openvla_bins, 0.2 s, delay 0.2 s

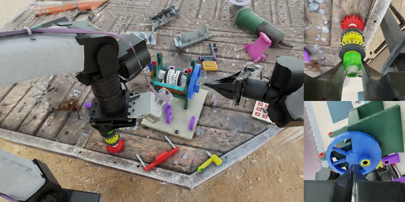R 165 -50 607, -84 -29 46, -2 86 51, 0. L -115 64 539, 7 64 77, -3 77 -64, 26. Camera 558, -8 -62 -78

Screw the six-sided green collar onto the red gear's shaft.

128 128 128 128 128 128 0 127 128 128 134 166 176 0
